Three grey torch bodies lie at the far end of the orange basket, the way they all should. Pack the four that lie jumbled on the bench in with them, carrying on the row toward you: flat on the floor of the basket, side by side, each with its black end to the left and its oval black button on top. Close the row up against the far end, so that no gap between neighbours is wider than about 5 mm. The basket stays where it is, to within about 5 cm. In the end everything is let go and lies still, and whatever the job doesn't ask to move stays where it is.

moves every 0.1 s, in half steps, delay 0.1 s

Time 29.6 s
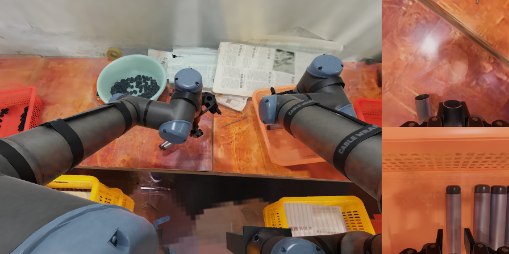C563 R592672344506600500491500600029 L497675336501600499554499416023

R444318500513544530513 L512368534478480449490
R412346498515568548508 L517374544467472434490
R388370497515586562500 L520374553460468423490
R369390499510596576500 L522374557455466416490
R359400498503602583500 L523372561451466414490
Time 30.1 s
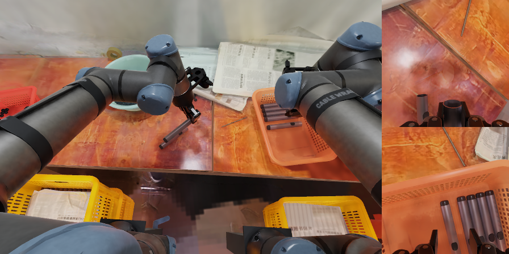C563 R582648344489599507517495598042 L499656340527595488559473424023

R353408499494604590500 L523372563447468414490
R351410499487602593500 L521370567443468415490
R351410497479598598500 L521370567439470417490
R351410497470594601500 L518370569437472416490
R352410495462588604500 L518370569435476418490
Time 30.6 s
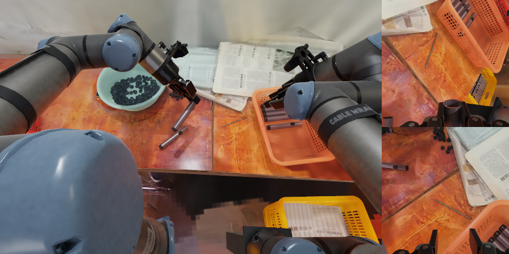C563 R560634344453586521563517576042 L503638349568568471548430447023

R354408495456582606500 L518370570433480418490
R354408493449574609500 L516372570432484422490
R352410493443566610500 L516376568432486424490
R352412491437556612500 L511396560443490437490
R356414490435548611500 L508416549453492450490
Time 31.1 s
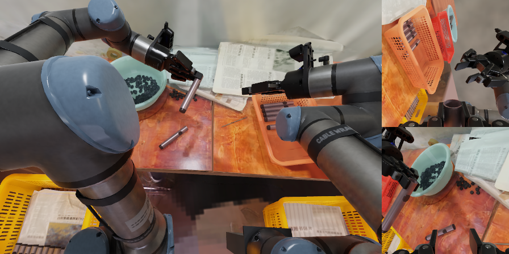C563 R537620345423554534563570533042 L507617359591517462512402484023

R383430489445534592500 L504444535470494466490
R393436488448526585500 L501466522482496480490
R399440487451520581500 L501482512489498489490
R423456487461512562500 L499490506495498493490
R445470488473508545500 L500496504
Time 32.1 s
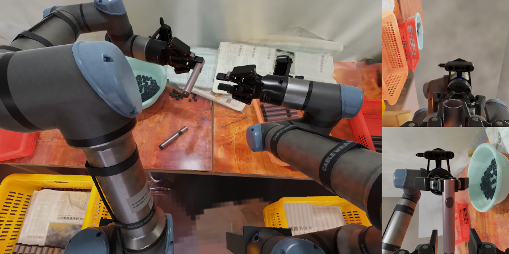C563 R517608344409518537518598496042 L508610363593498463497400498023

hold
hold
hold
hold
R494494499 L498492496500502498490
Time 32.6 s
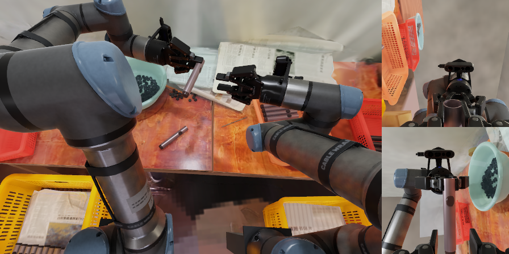C563 R517608343409518537517598496042 L507610364593498463497400498023

R488490499 L499484492498502496490
R464472496504500502500 L494462483495502487490
R444458494505500507500 L491444477494500479490
R423458501505500507500 L490446479492500479490
R408464510505500507500 L492452483494500481490
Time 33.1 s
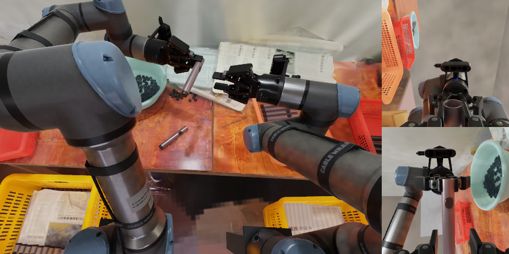C563 R512605343408516537516599497042 L507606361592492463491400500023

R405478519504500504500 L495468489495500487490
R405490525 L497480494497500492490
R425500524 L498490498
R443502520 L498494498
R466502514500500500460
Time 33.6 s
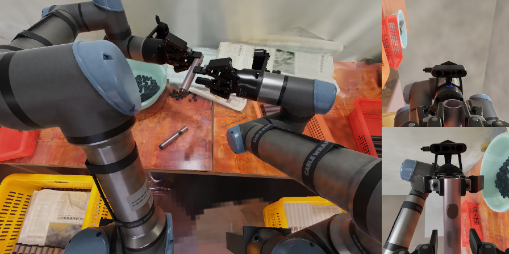C563 R500602345408514537515599498042 L506602360592487463486401501023

R481502510500500500460
R491502505500500500460
R496500504
R498500502500500500466
R500502500500500500477
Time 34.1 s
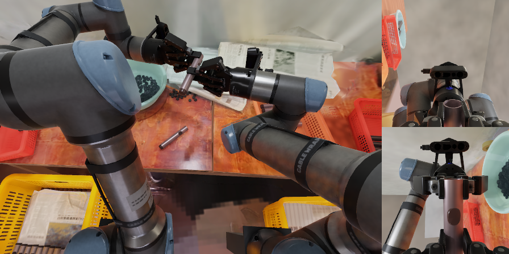C563 R497602347408514537514599499023 L506602360592486463485401502023

R500502500500500500478
R500502500500500500478
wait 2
L502500500500500500522
L502500502500500500522
L489502507500500500522
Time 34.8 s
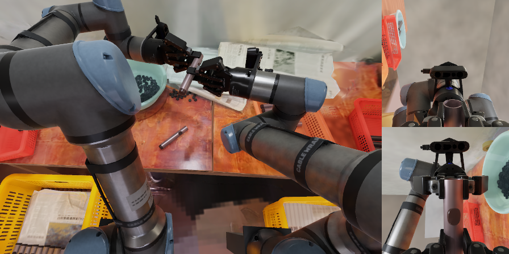C563 R497602347408514537514599499023 L506602360592486463485401502023

L475504511500500500522
L437512525
L399518539500500500490
R508504499496502498490 L392528532506496505488
R516508498492502497490 L395534522511494509488
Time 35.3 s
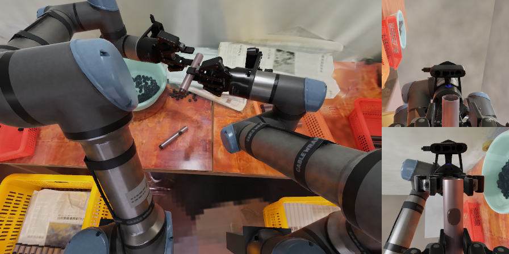C563 R497603347408514537514599499023 L500602362592486463486401502044

R551526494478504485490 L409556486528486521488
R588542490463508476490 L421576455545478533500
R631564485444514463490 L424596423561474547500
R663582478429520454490 L424612403572472558500
R688594475419526449490 L424622391577472565500
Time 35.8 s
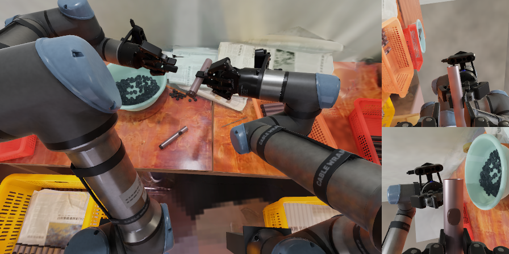C563 R505608346411528537523596484023 L486611359595503469498401485033

R703602469416532444490 L423628385580476572500
R713606466414538440490 L421632382582480576500
R724608463415544436490 L421632382582484578500
R730610460417550434490 L419634382579488581500
R730608458419554432490 L419634384577492585500
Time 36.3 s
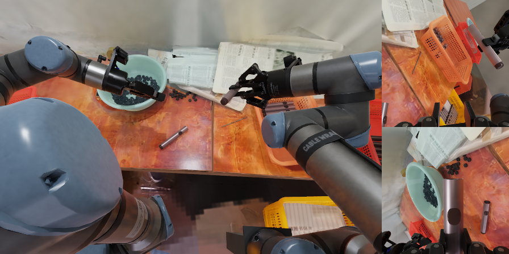C563 R537624344433568530541567439023 L474632340586550493539426446033

R726604459427558431490 L417634384572496589500
R722600463433562430490 L417632384570500590500
R719604465440564427490 L418626388562504590500
R719608468446566425490 L422620392557506587500
R707614471454564428490 L435598414544506571500
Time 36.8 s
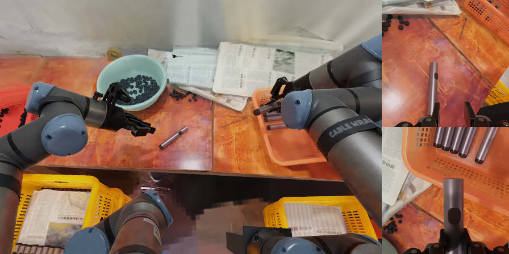C563 R567640339467593516536528411023 L463649324559579516561469428033

R694620474462560431490 L449576434532506556500
R651596479474548445490 L467550458520504536500
R612574485482536460490 L481530476511502523500
R570546488489522475490 L489518487507500513500
R541526495494512485490 L495510493503500506500
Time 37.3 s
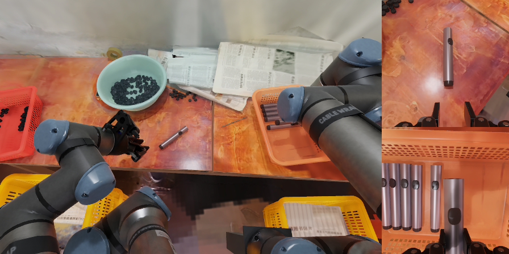C563 R594656335502600502512501401023 L456660314536589529564499423033

R522512499497506492490 L496506498
R512506499 L498504498
R506502499
hold
hold
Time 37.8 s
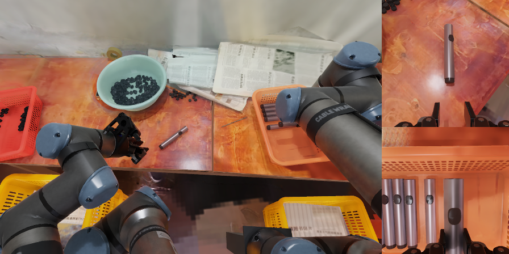C563 R596658335506600500510500400023 L456660314535589529564500423033

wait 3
R500506500 L504504504
R500514502 L507510507
R500544502 L524538521
R498574500500502502490 L541564531
R498604500 L556592543498500502500
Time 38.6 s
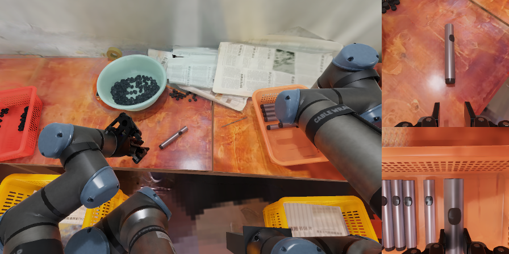C563 R596660335506600500510500400023 L456662315535589529564500423033

R498626498 L569614552
R498624498 L567616548
R500614498 L562612543
R500590498 L549592532
R500568500 L538572522
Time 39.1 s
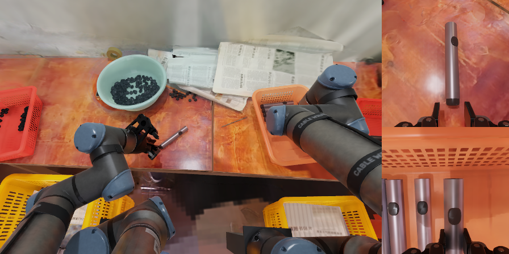C563 R596676334505600500509500400023 L465677322534590529564500423033

R500544504 L525548513
R499526510 L515530508
R498514522 L510518503
R496506534 L506510503
R495502542 L504504500500500500468
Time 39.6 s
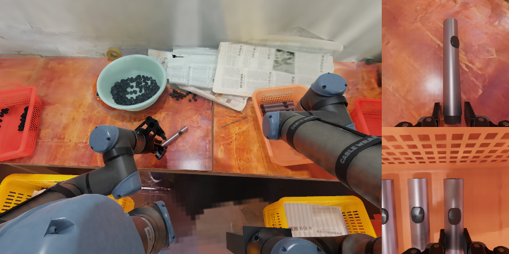C563 R596683335505600500509499400023 L468684325534590529564500423033

R495500546 L502500500500500500468
R494500536 L502498500500500500468
R495500526
R497500512 L500496500500500500478
R498500502 L500496500500500500478
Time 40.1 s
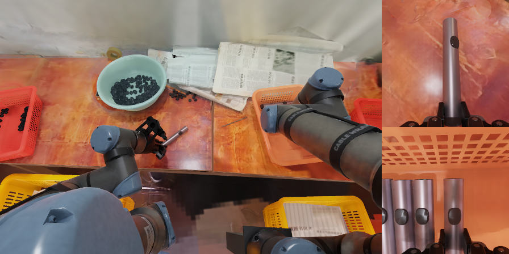C563 R596683340505600500509499400023 L469685325534590529564500423022

R499500494 L498496500500500500478
R500500486
R499500488
R499500492
R500500496502500502514
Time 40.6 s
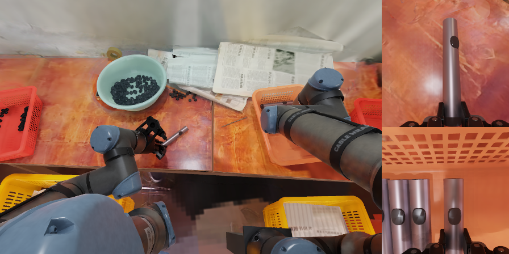C563 R596683339505600500509499400023 L469684325534590528564500423022

R500498498502500502506
R500498500502500502506
R500498500500500500506
R500498500500500500506
R500500500500500500495
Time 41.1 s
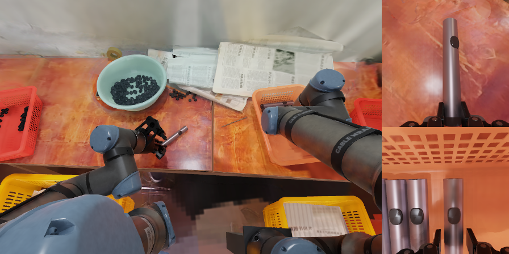C563 R596683339505600500509500400029 L469684325534590529564500423022

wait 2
R500490500 L502490500
R500480500 L502480500
R500434500 L502438500
R500392502 L502400500
R492346501500500500513 L520380502492506499490
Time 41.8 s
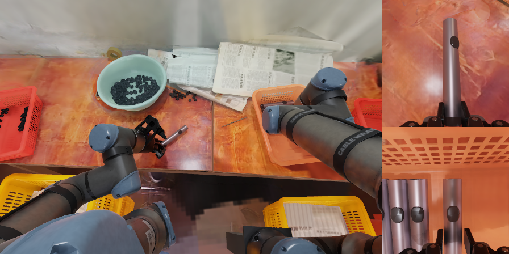C563 R596679339505600500509500400029 L469680325534590529564500423022

R486312500500500500513 L540370505486512496490
R452310497498500502513 L585382510471528493490
R418318495498502502513 L627396514455540489490
R372344492496502504508 L665406521443554484490
R336368489494504503500 L691414524434562478490
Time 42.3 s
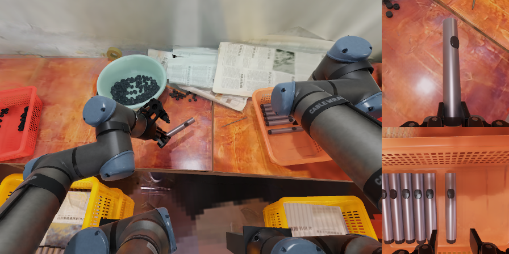C563 R591655339504600499508499400042 L477664327539591516556490418022

R310388487492504503500 L706418525430566474490
R296400487491504505500 L714420526427568472490
R290406486491504505500 L704424525431564470490
R286410486491506505500 L695428524433560470490
R304418486491506505500 L653444519448546476490
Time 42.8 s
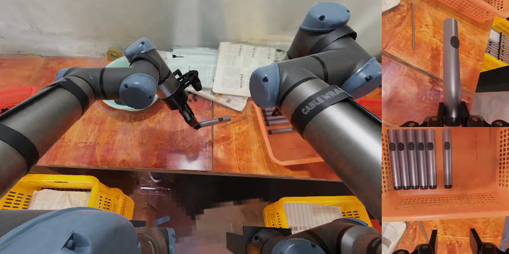C563 R564638338502600495506495400042 L507652331548582469524454414022

R322428488492504503500 L615458513460534481490
R368446489494504503500 L574474508475520487490
R408464494 L542486503485512492490
R446480496 L522492500493506495490
R470490499 L510496499
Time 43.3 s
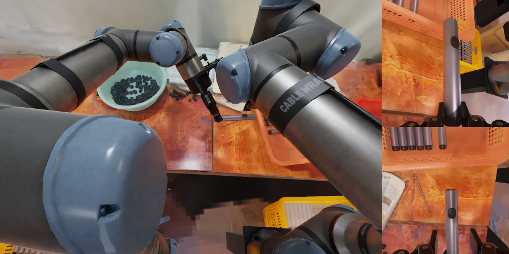C563 R540628336500600492504492400042 L523646333548569446505437423022

R484494498 L506498499
R492498499
R496500500
hold
hold
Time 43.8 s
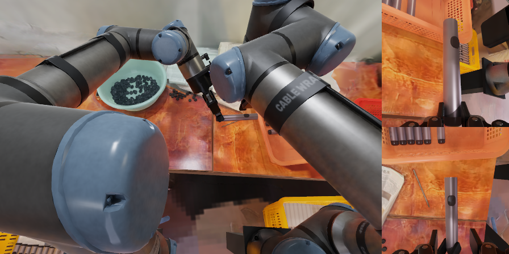C563 R537627336500600491504491400042 L524646333548568445503436423022

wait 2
R502508500
R502516498
R501548494
R501576490502502502500
R501598488
R499610488
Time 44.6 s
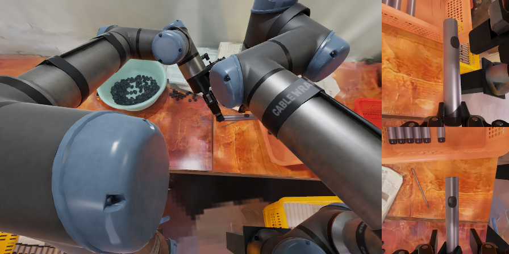C563 R537632335499600492504492400042 L524646333548568445503436423022

R499596490
R499580492
R499554494
R498534496
R500518496500500500460
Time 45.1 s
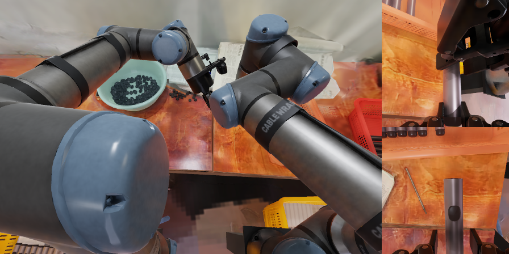C563 R537645334498600492503492400042 L524646333548568445503436423022

R500510498500500500460
R500504498500500500460
hold
R500498500500500500466
R500496500500500500477
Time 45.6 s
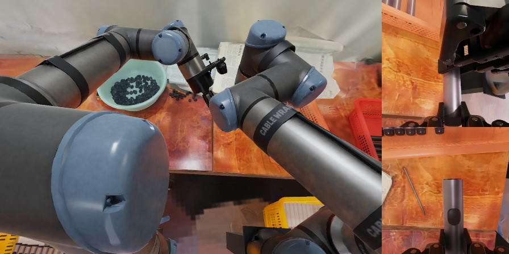C563 R537647334498600492503492400023 L524646333548568445503436423022

R500496500500500500477
R500496500500500500477
hold
hold
L500500502500500500522
L500500502500500500522
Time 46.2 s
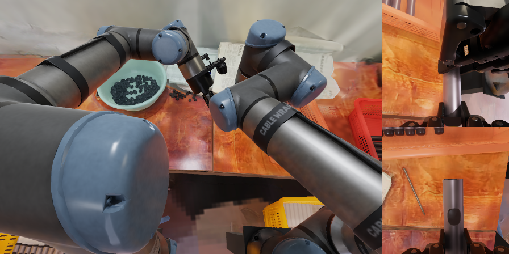C563 R537647334499600492503492400023 L524646333548568445503436424022

L493490509500500500522
L486482517500500500522
L463450542500500500516
L442420566
R508498501 L435410573
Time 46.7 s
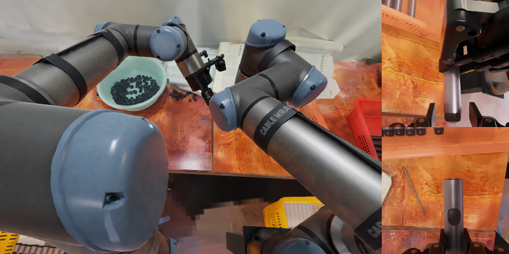C563 R537646334499600492503492400023 L522643335548568445503436423044

R516496500 L433408575
R555490496502498498490 L449432557
R593484492504498496490 L465454538
R642476488505496494490 L479476522
R679470484507494493490 L491488511
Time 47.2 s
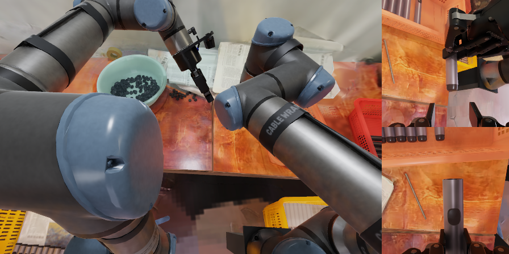C563 R542645334499600493504493400023 L514631345549568445503436423044

R705466483507494493490 L495496506
R720464481507492491490
R724484479507492491490
R724506477507492491490
R697552480507494493490
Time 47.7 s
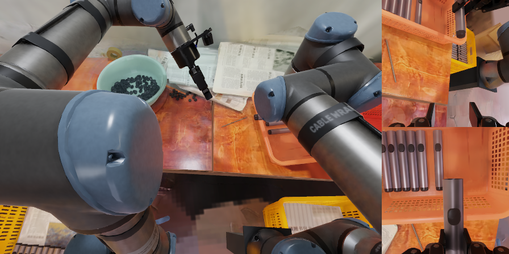C563 R575640331503600498507497400023 L513630346548568445503436424044

R669592481507496495490
R620610485504496496490
R578614489
R545588491
R525560495
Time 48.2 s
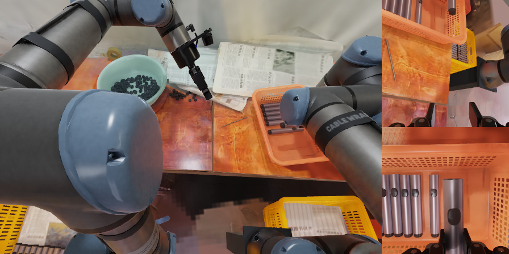C563 R595653330505600501510500400023 L513630346548568445503436424044

R513536495
R506520497
R504512496
R502508496
R502504496
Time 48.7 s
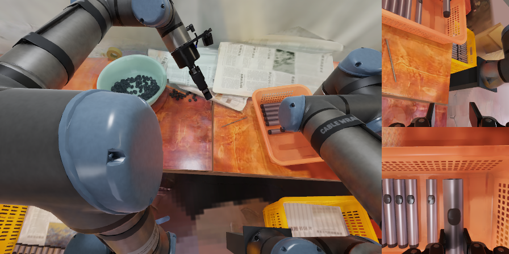C563 R597657330505600501510500400023 L513630346548568445503436424044

hold
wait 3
R500506500
R500514500
R500544500
R500574502500502500490
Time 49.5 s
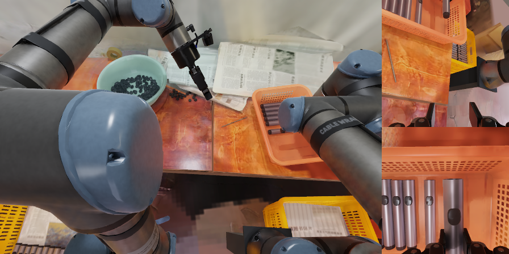C563 R597658329505600500510500400023 L513630346548568445503436424044

R500604500
R500624500500504502490
R500622500
R498614500
R498588500
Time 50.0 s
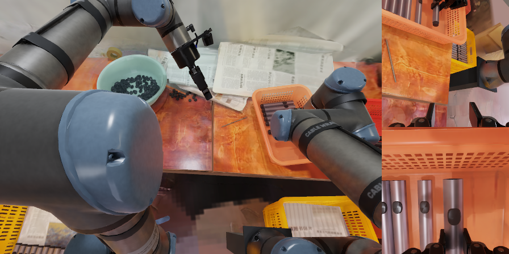C563 R597675329505600500509500400023 L513630346548568445503436424044

R498566500
R498542504
R499524510
R497514524
R496506536
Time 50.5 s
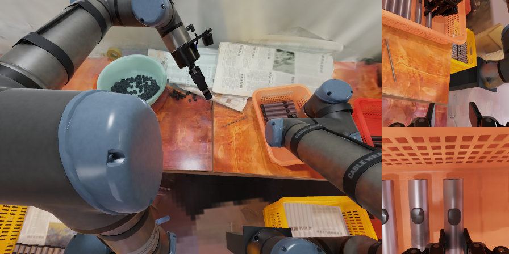C563 R597683329505600500508499400023 L513630346548568445503436424044

R495502544
R495500546
R494500536
R495500526
R496498514
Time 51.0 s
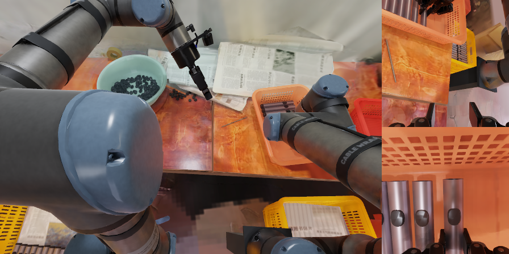C563 R597683335505600500508500400023 L513630346548568445503436424044

R498498504
R496498496
R497498488
R497498488
R499498492
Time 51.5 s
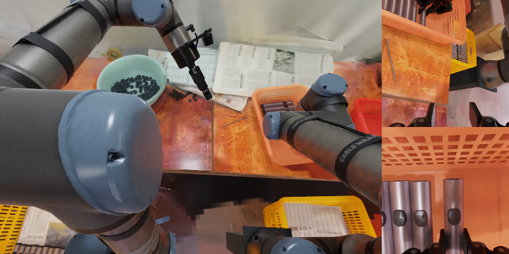C563 R597683335505600500508499400023 L513630346548568445503436424044

R498498496502500500514
R498498500502500500507
R498498500500500500507
R498496502500500500507
R498480502500500500507
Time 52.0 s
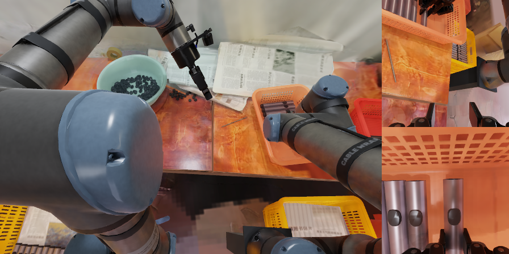C563 R597683333505600500508500400034 L513630346548568445503436424044

R498462502500500500495
R498452502500500500471
R500450502500500500471
R502458484500500504471
R502468468499498506490
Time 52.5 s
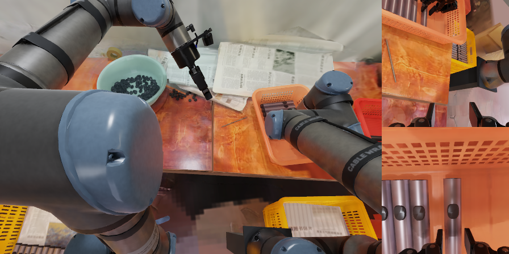C563 R596679333505600500508499400026 L513630346548568445503436424044

R503478456499498508479
R506486450499498508494
R505508460499498506500
R503524472
R502540484
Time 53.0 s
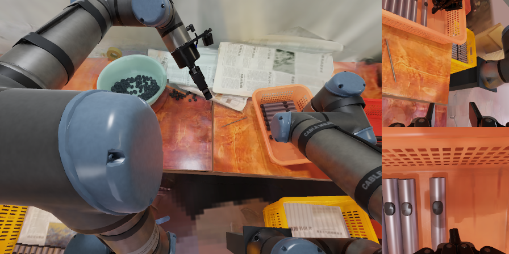C563 R597676328501600500509499400000 L513630346548568445503436424044

R501550492
R500544500
R499532506
R500520520
R498512532
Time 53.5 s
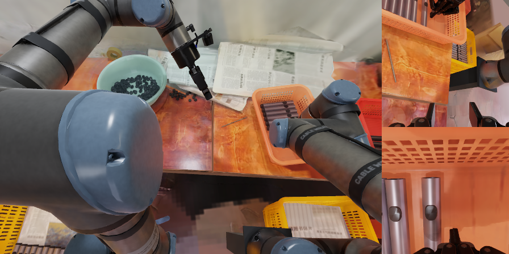C563 R597681327501600500509500400000 L513630346548568445503436424044

R497506540
R497502544
R496502534
R497502524
R499502512
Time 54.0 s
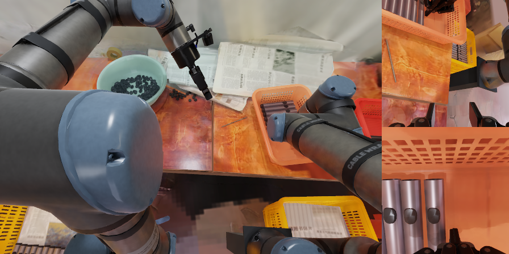C563 R597682332501600500509500400000 L513630346548568445503436424044

R499502506
R500500496
R499500488
R499500488
R499500488
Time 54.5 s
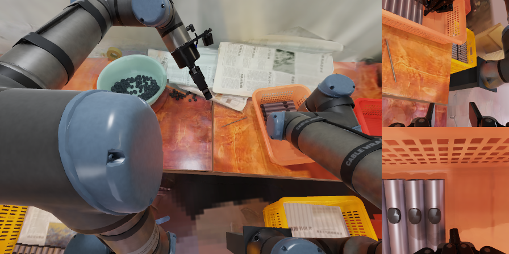C563 R596682332501600500509500400000 L513630346548568445503436424044

R501500492
R501500494
hold
hold
hold
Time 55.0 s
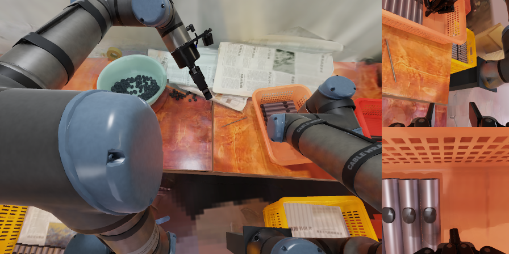C563 R596682331501600499509499400000 L513630346548568445503436424044

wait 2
R500490502
R500480502
R500434502
R500392502
R499348506500500500540
R497318510500500500540
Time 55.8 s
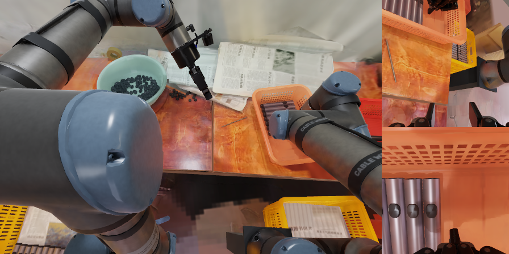C563 R596676331501600499509499400000 L513630346548568445503436424044

R490316537500500500540
R481324564500500500540
R469342599500500500540
R460358626500500500537
R460386622500500500521
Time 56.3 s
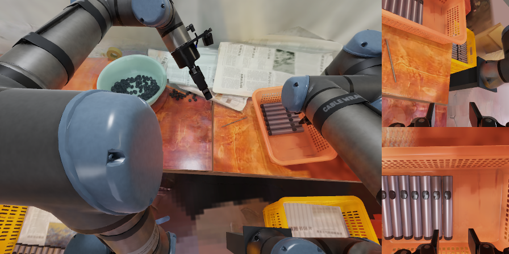C563 R595650338501600500509500400040 L513630346548568445503436424044

R463412611500500502520
R473442577500500502517
R482464550500500500508
R489482527
R494490513
